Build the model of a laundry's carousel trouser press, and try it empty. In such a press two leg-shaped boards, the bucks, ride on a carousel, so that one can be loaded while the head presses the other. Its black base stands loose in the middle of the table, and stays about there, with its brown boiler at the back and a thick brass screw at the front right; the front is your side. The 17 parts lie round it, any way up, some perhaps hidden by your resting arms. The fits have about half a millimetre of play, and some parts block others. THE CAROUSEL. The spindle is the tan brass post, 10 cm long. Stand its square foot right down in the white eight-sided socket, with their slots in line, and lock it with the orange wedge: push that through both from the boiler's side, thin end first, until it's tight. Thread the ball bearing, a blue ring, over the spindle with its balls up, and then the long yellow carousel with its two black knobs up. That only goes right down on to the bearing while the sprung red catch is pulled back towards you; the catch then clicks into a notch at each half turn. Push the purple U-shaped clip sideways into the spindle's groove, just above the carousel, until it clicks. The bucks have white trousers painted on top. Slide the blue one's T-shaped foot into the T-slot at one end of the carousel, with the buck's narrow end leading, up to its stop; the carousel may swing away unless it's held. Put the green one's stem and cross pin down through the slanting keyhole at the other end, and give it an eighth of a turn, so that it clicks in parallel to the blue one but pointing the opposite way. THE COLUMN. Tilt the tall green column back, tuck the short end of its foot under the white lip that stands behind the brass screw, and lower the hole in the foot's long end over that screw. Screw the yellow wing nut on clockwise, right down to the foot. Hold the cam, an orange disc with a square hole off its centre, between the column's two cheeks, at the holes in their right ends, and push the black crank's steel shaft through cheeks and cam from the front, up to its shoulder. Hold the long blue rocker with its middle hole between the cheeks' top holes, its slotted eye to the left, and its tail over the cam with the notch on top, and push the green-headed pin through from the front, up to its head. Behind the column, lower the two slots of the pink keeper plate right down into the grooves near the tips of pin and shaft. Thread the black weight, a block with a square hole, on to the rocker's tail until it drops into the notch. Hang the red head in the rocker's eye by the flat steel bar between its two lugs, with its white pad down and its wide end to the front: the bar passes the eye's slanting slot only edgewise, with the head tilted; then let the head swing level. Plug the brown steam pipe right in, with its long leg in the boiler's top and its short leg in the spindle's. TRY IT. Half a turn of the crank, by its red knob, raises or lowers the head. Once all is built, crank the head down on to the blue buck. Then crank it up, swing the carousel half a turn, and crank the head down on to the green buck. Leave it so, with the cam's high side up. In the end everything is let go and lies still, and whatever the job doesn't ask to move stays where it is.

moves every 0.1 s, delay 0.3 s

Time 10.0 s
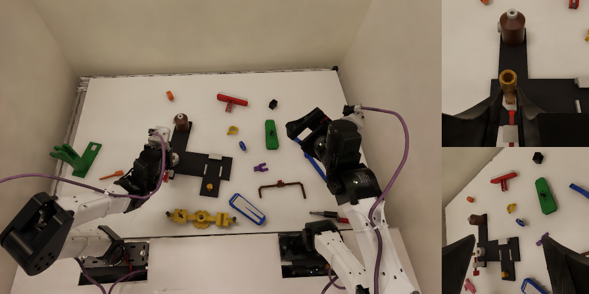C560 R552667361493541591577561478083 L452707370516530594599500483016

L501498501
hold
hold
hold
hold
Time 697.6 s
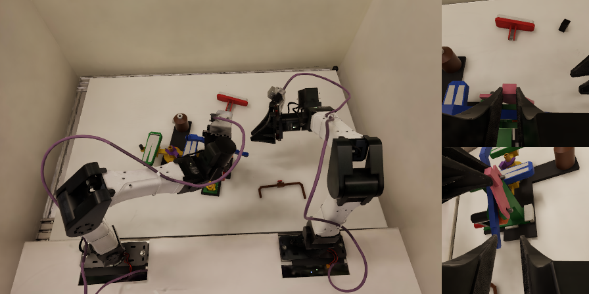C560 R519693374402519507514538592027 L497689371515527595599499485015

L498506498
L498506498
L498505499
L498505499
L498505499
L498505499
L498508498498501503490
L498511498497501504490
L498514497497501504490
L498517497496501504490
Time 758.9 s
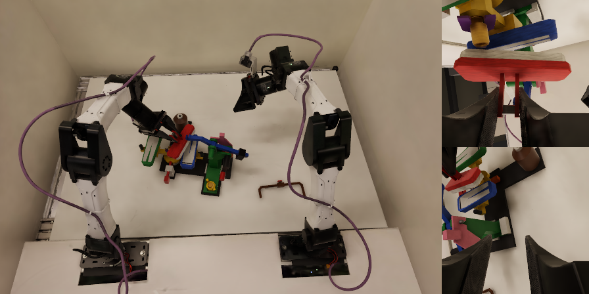C560 R507690400412547507533549581040 L461698372562576480547484587022

L503498500
L508496499500500499490
L511494498
L512493498
L509493500
L507493501
L505493502
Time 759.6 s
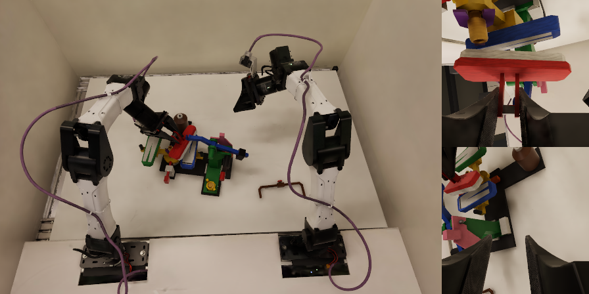C560 R507690400412547507533549581040 L463697370562576479548486587022

L505492503503499499490
L505492503503499499490
L505492503503499499490
L505491503504499499490
L505491503504499499490
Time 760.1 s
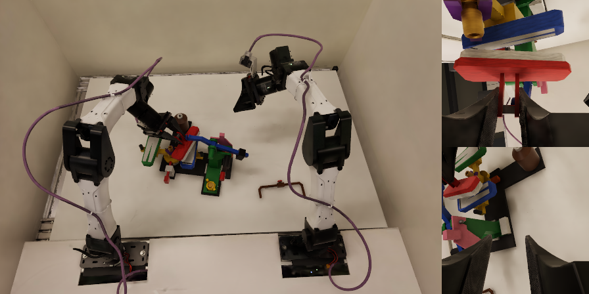C560 R507690400412547507533549581040 L465697370562575478547487587022

L505490504504499498490
L505490504505500498490
L504490504505500498490
L504490505505500499490
L503491505505500499490
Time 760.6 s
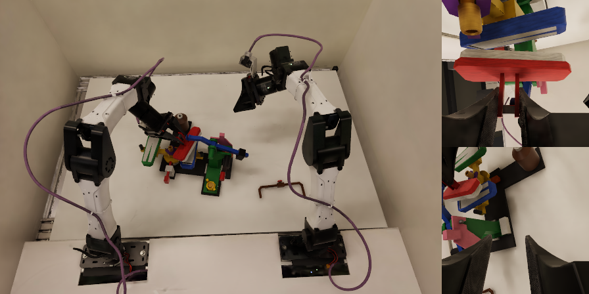C560 R507690400412547507533549581040 L466697369562575477547489588022

L502491505505499499490
L502491506506499499490
L502491506506500499490
L502491505505500499490
L501491504505500499490
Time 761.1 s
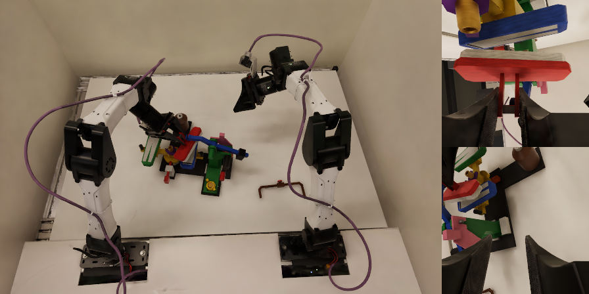C560 R507690400412547507533549581040 L467697369562575477547489588022

L501492503504500499490
L500494502503500499490
L500497502
hold
L500502501
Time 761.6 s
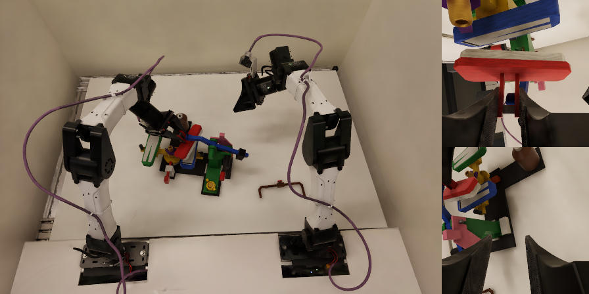C560 R507690400412547507533549581040 L467694370563575480546484587022

L500503500
L500503500
L500503500
L500503500
L500502500
L500503500
L500503500
L500503500
L500503500
L500502500
L500502500
L500502500
L500502500
L499502500
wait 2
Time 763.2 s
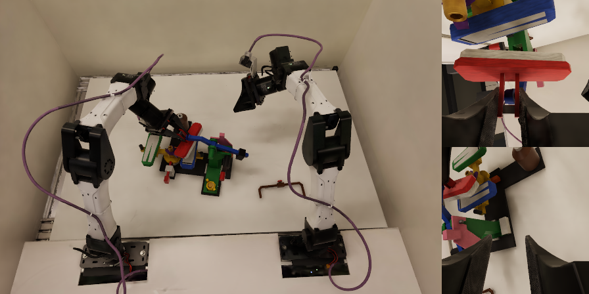C560 R507690400412547507533549581040 L467694371563575481546484587022

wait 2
L501499499
L501499499501500501490
L502499499
L502498499
L503498499
L503498499
L503498500
L502497500
L501497500
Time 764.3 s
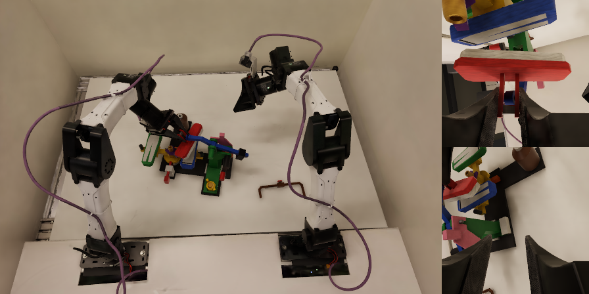C560 R507690400412547507533549581040 L468694370563575480547484587022

L501497501
L501498501
L501498501
L500498501
L500498500
L499498500
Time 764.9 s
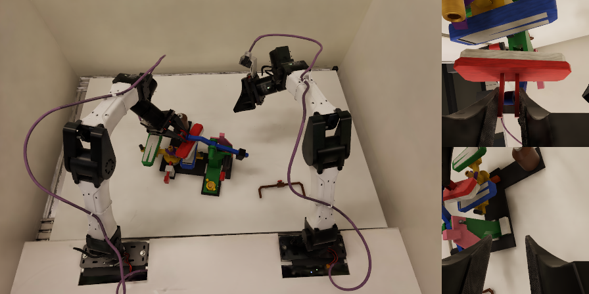C560 R507690400412547507533549581040 L468694370563575480546485587022

L499498500
L499498499
L499498499
L499498499
L499498499
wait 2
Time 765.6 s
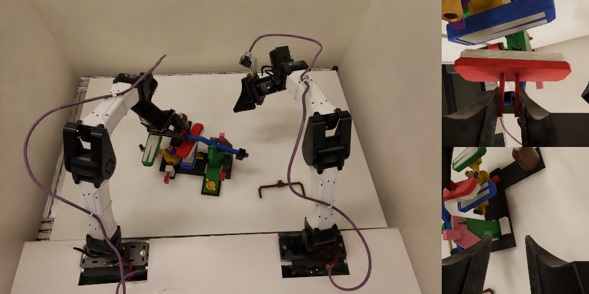C560 R507690400412547507533549581040 L468694371563575481546484587022

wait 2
L500501498
L500500497500501500490
L499501496
L499501495
L499501495
L499502496
L499503496497496500490
L499504497495492500490
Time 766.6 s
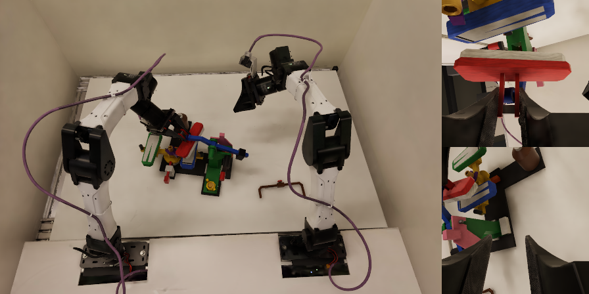C560 R507690400412547507533549581040 L468693370563576482546482587022

L499503497493489500490
L500500500493487500490
L501499500493486500490
L502500500492485500490
L502499500492485500490
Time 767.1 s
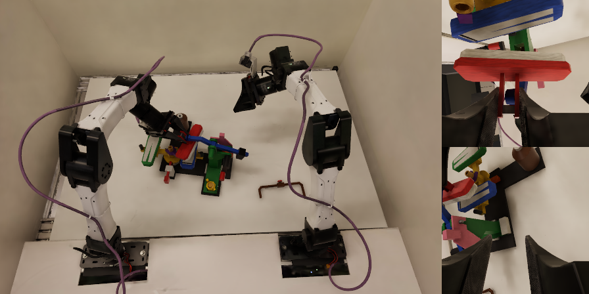C560 R507690400412547507533549581040 L468694369563576484541486590022

L502499500491485499490
L503499500492487499490
L503500501493488499490
L504499501493490499490
L505499500494491499490
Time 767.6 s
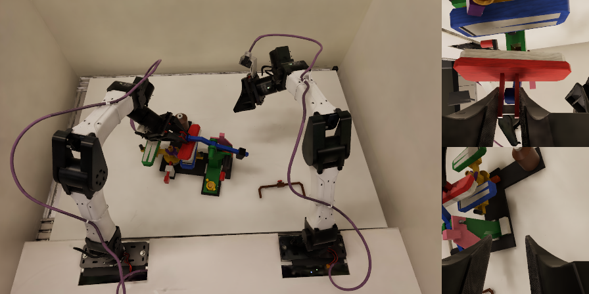C560 R507690400412547507533549581040 L468693368564576489525493597022

L506499500495493498490
L506499500497496498490
L506499501498497498490
L507499501498498498490
L506499501
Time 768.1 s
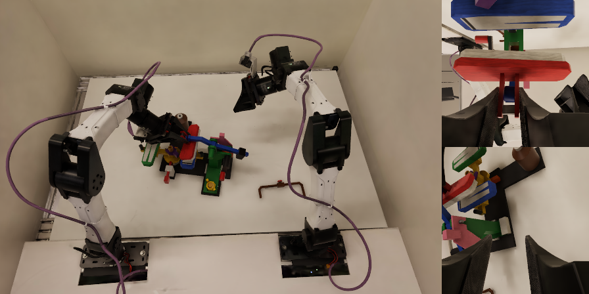C560 R507690400412547507533549581040 L469693368564576491516499599022

L506499500
L504499501
L503499501
L502499501
L502499501
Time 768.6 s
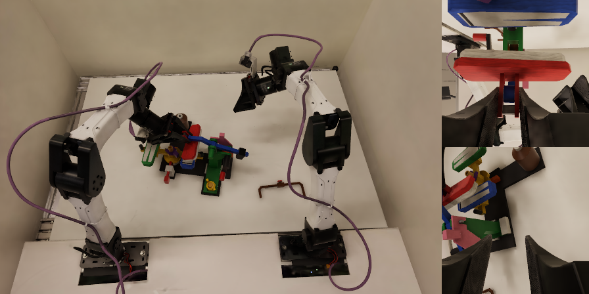C560 R507690400412547507533549581040 L471693368564576491515500599022

L502499501
L502499501
L502499500
hold
hold
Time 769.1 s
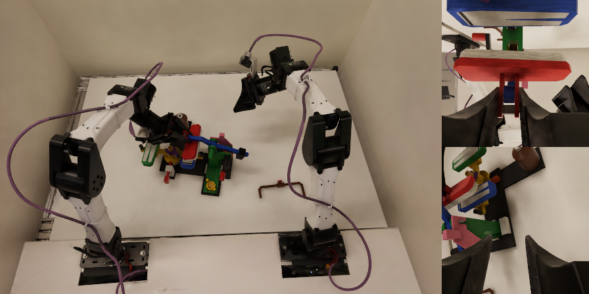C560 R507690400412547507533549581040 L471692368565576491514500599022

hold
hold
hold
hold
hold
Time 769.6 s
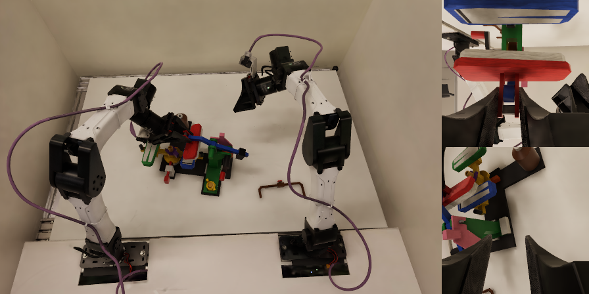C560 R507690400412547507533549581040 L471692368566575491514500599022

L500502499500499501490
L500502499
L501502500
L501501500
hold
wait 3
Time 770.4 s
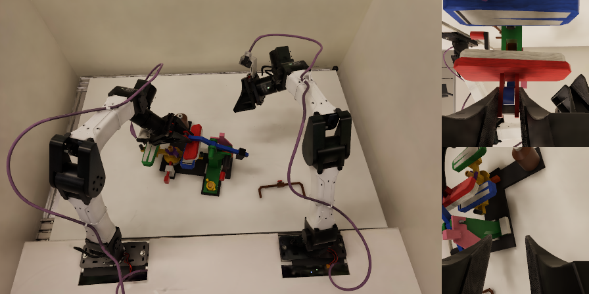C560 R507690400412547507533549581040 L472693368566575491513500599022

hold
hold
hold
L499501500
L498502500
L498502500
L497502500
L497502500
L498501500
L498501500
L498501500
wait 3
L499502500
L500502499
L501503499
L502503499
L502502500
L502502501
L502502501
L503502501
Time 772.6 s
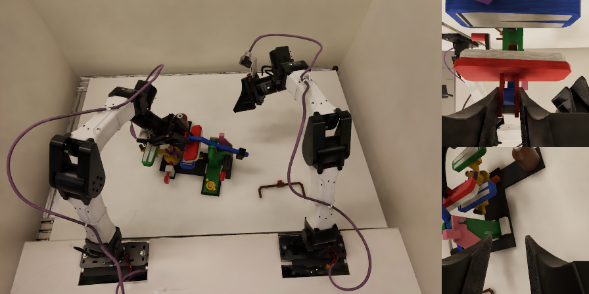C560 R507690400412547507533549581040 L472693368565575491513500599022

L503502501
L503502500
L504502500
L504502500
L505502500
L504502500
L503502501
L502502501
L502502501
L502502500
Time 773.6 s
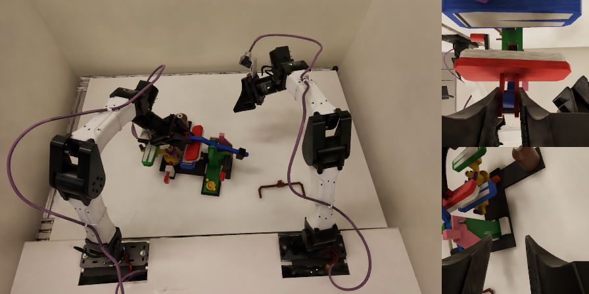C560 R507690400412547507533549581040 L473694368565575491514499599022

L502502501
L502502501
hold
hold
hold
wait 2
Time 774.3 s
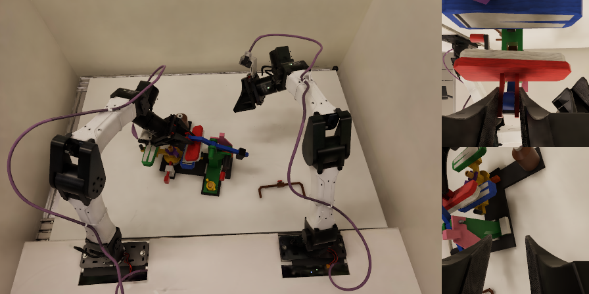C560 R507690400412547507533549581040 L473694368565575491513500599022

L501502500
L502503500
L502504499
L502504499
L502504499
L502504500
L502504499
L502504499
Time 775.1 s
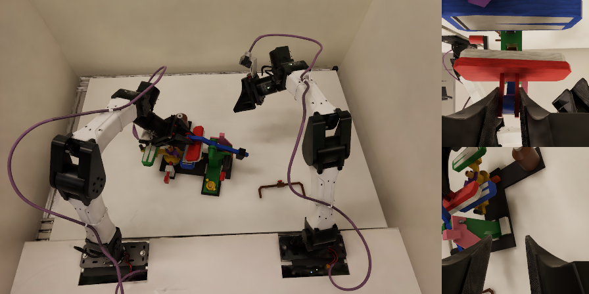C560 R507690400412547507533549581040 L473695368565575492513499599022

L502504499
L501503500
L500502500
L500502500
L500502500
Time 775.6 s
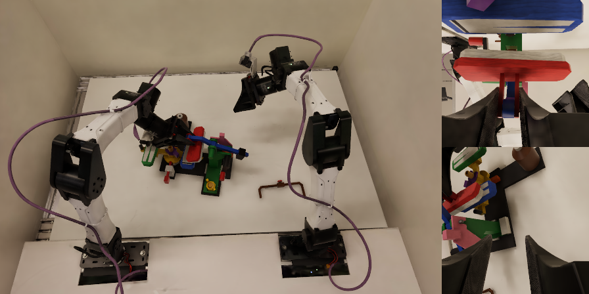C560 R507690400412547507533549581040 L474696368565575492513499599022

L500502500
L500502500
L500502500
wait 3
L498502500501500504490
L497502500502500510490
L496502500502500513490
L496501501502500515490
L496501501502499515490
L495502500502499515490
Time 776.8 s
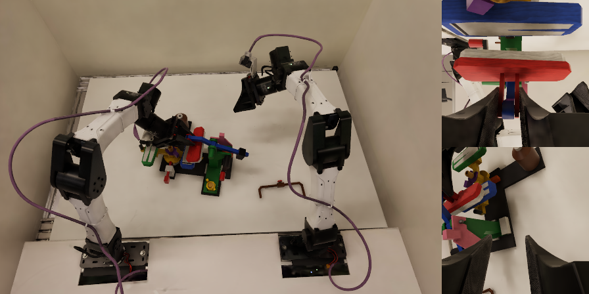C560 R507690400412547507533549581040 L473696368563578492513499599022

L495502500502499515490
L495501500502499515490
L495501500502499515490
L495502500502499515490
L494501500502499517490
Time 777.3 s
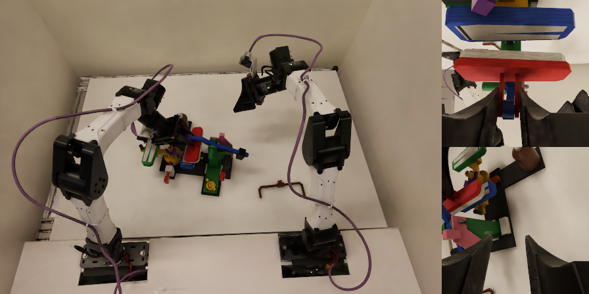C560 R507690400412547507533549581040 L473697368551586494514498599022

L494501500502499519490
L494501500502499518490
L494501500502499516490
L495501500501499511490
L496501500501499508490
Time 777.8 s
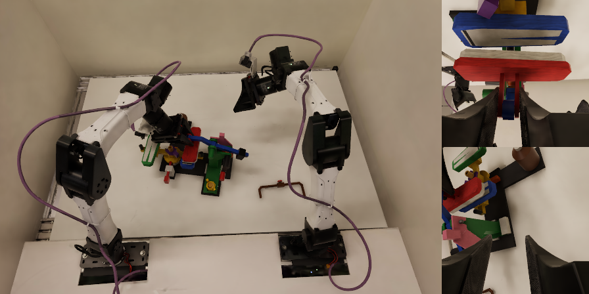C560 R507690400412547507533549581040 L472697369536593496514499599022

L497500499500499506490
L497500500501499505490
L498500501501499504490
L498500501501499503490
hold
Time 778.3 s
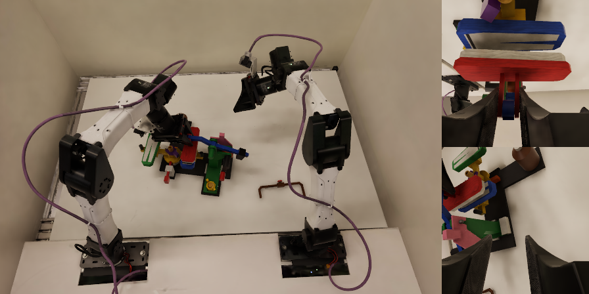C560 R507690400412547507533549581040 L471697369530595497514499599022

hold
hold
hold
hold
L500500500500500500514
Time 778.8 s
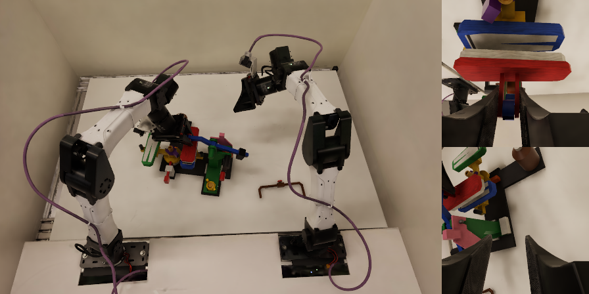C560 R507690400412547507533549581040 L471697369527596498513498599022

L500500500501500500512
L498493501501500500510
L495486502
L494472502
L494462501
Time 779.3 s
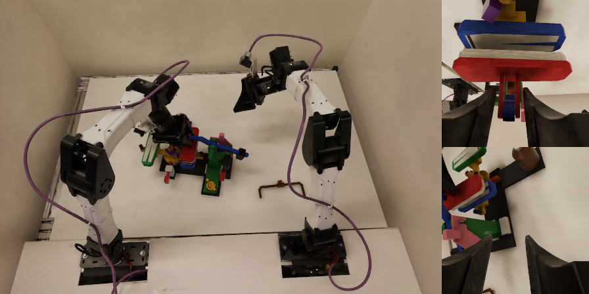C560 R507690400412547507533549581040 L471698368527596498514499599034

L493462498
L491467496
L490479494497500502500
L490487494496500502500
L491494495497500502500
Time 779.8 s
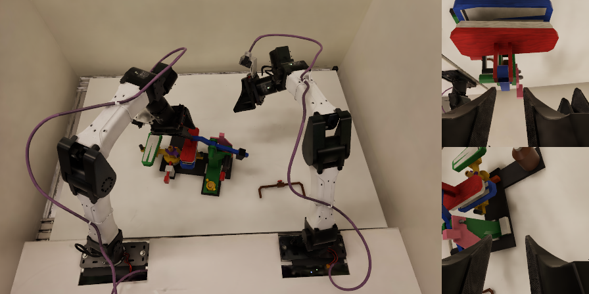C560 R507690400412547507533549581040 L472685370529596502514494599034

L491497496
L492498498
L493498500
L493498501
L494498501
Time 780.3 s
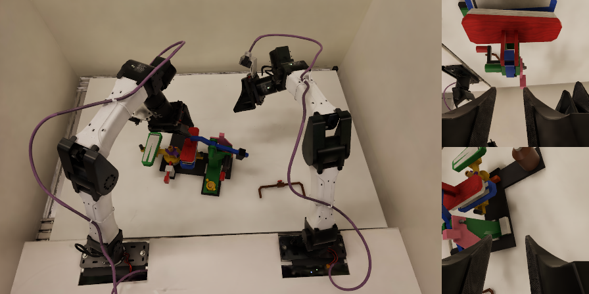C560 R507690400412547507533549581040 L472682368527596498514498599033

L494498501
L495498502
L497498501
L499498500
L500497499
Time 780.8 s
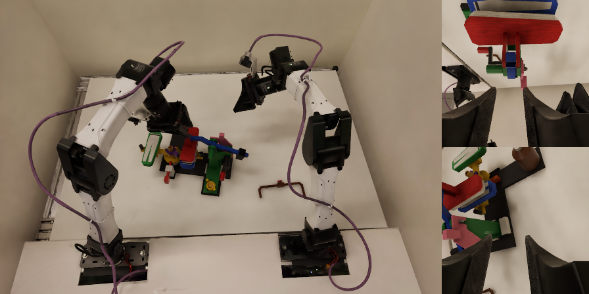C560 R507690400412547507533549581040 L470682369527596498513498599033

L500497499
L500498499
L500498500
L500498500
L500498500
L500498500
L500498500
L500498500
L500498500
L500498500
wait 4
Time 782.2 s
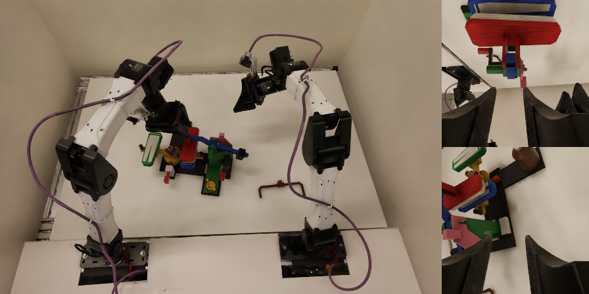C560 R507690400412547507533549581040 L470681369527596499514498599033

R503501501497506499483 L498500507508506498500
R506502503495513498483 L496499514516512496500
R514506499489524496488 L490498522529522494500
R521500498487534495500 L486497529540530493500
R527493491486538494500 L479500526544533493500
R529491487486540494500 L476500523545533494500
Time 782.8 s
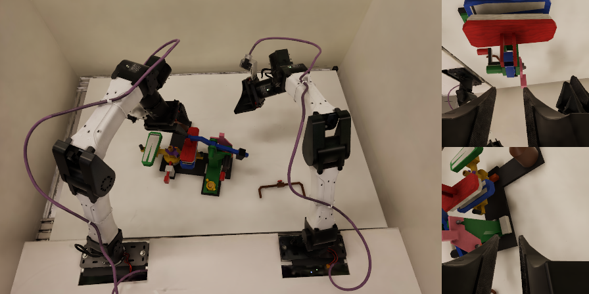C560 R508697399414550508540556573024 L468680370530595506521487597033

R530497482485540494500 L474501518544533494500
R530505479482540494500 L475501517544533494500
R531509478482540493500 L474503515542532494500
R532510479482541493500 L472505513540531494500
R532510477482541492500 L473507512535527495500
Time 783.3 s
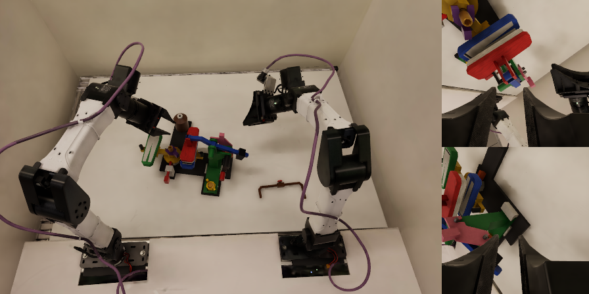C560 R518700388427563528569565533024 L454681372542583536547446570033

R533510477482541492500 L474508510532523496500
R533511476482540492500 L480508509526518496500
R534514473480540492500 L483508507521515497500
R535516469479540492500 L489506506516511497500
R535516468478540491500 L493506504511508497500
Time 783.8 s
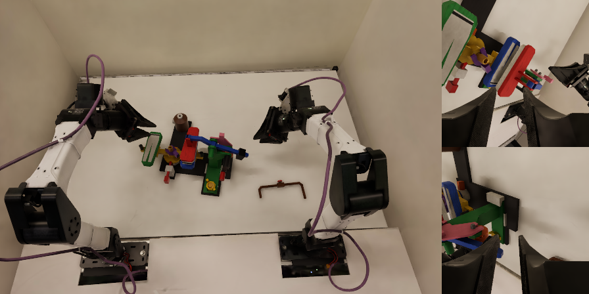C560 R529705376449577538579560484024 L439686373554567551557426536033

R535516467479540491500 L499505503508506497500
R534516466479540491500 L503503502506505498500
R534517464478540491500 L505502502505505498500
R535517464478540490500 L505501502504504498500
R534516466479538490500 L505502502503504497500
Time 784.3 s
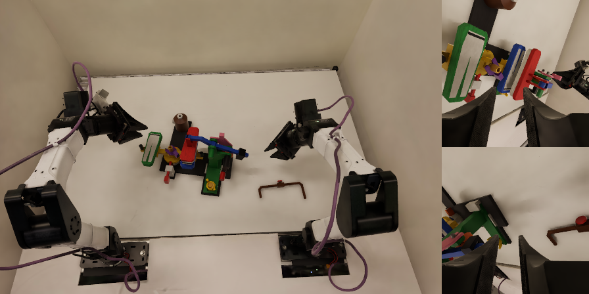C560 R539711364471590534566544439024 L434687374558561555558422525033

R534517466480537490500 L505502502503504497500
R532516470483533491500 L504503501502503498500
R530515474485530492500 L503503501
R525515479488524492500 L501503501
R522517482490520493500 L501502501
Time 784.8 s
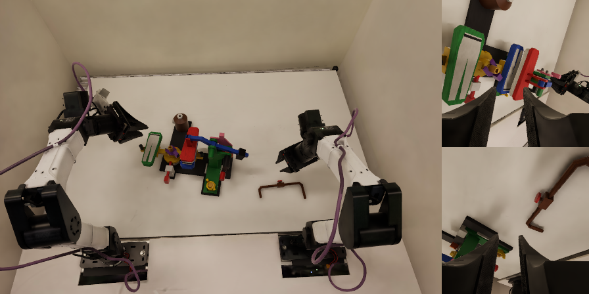C560 R549716353489598518536521409024 L435687374560558555558421521033

R517518483491514493500 L500503500
R515518483492510494500 L500504500
R512513488494507495500 L500503500
R510509491495505495500 L500503500
R509506494497504495500
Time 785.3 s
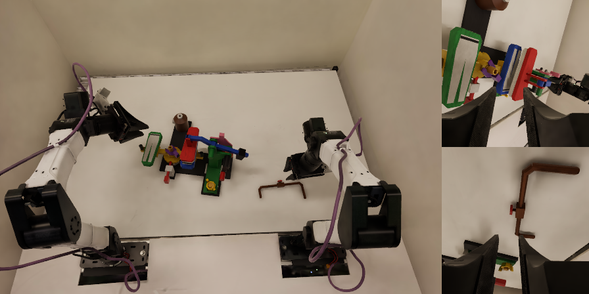C560 R554721348495599509517510402024 L435687375561557555557420519033

R508505494497503495500
R508505494497502495500
R508505494497502495500
R507505495497501496500
R505504495498501497500
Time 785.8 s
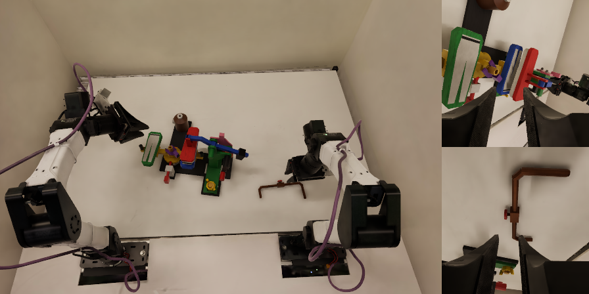C560 R554722347497600508514508401024 L435687375561557555557420520033

R503502496
R501501497
hold
hold
hold
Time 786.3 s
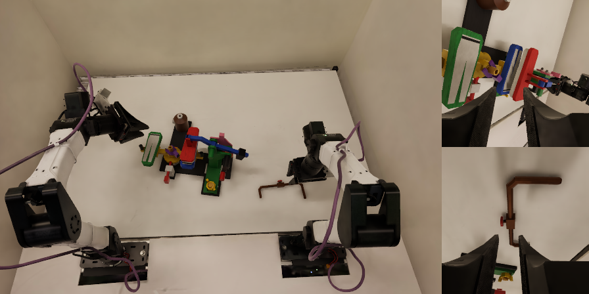C560 R556723345501600506513506401024 L435687375561557555557420520033

hold
R499503505502500501500
R500508510505500501500
R501516512505500501500
R501520514506500501500
R501520515506500501500
R500513514506500501500
R500509512504499501500
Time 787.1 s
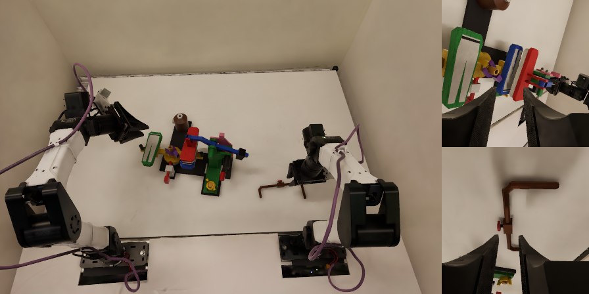C560 R557727345501600506512506401024 L435687375561557555557420520033

R499507510503499501500
R499509506
R499510503501499501500
R499508503
R499507503500499501500
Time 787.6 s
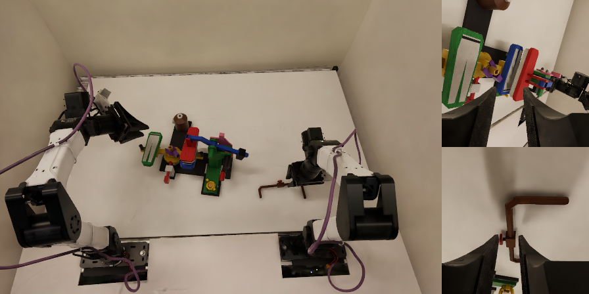C560 R557732346501600507512507401024 L435687375561558555557421520033

R499507502
R499506502
R499504503
R499502505
R499501506
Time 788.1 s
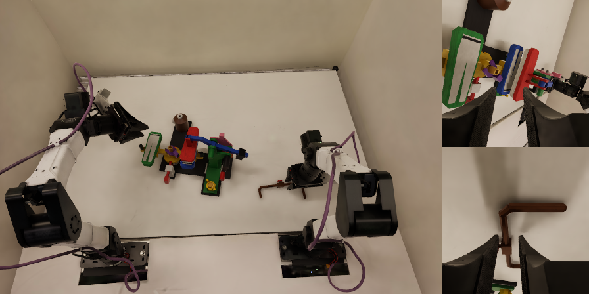C560 R557735345501600505512505401024 L435688375561558555557421520033

R499501505
R499501505
R499501504
R499501503
hold
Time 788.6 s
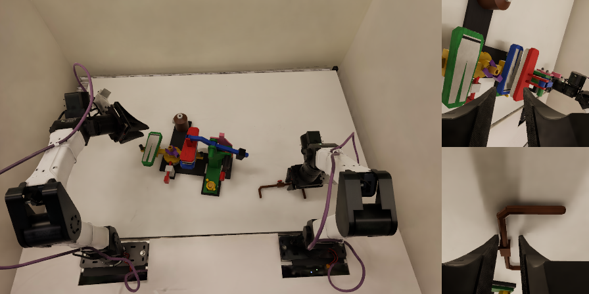C560 R557735345501600506512506401024 L435688375561558555557421520033

hold
hold
hold
R500500499499500500477
R500500499499500500477
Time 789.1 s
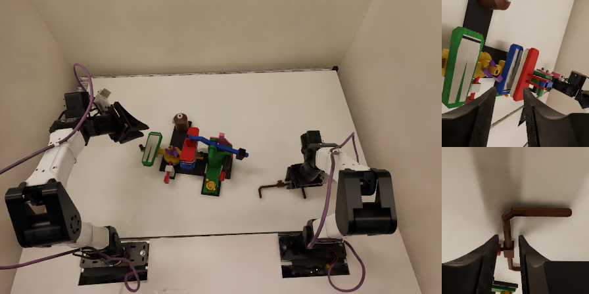C560 R557735346500600507512507401024 L435688375561558555557421520033

R500500499499500500486
R500500499499500500493
R500500500499500500493
R500499500500500500493
hold
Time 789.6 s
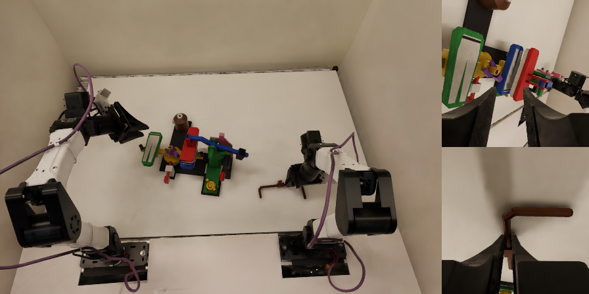C560 R557735346500600507512507401008 L435688375561558555557421520033

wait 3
R500490493496500499493
R500481486493500500493
R496462483492499502493
R492445487495499503493
R483430501503496506493
R476425509507494509493
R468426514510492512493
R463428516512490513493
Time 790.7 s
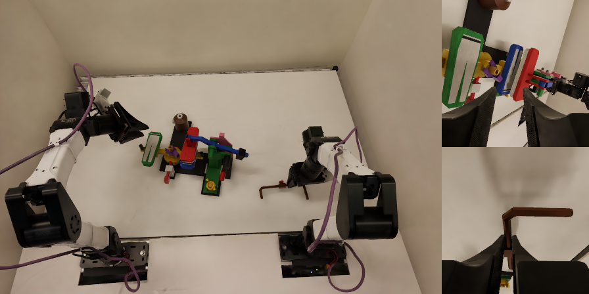C560 R556723344498600502512502401008 L435688375561558555557421520033

R459429518514489514493
R456428520516488515493
R453427523518487517493
R450428526520486518493
R446430529521484519493
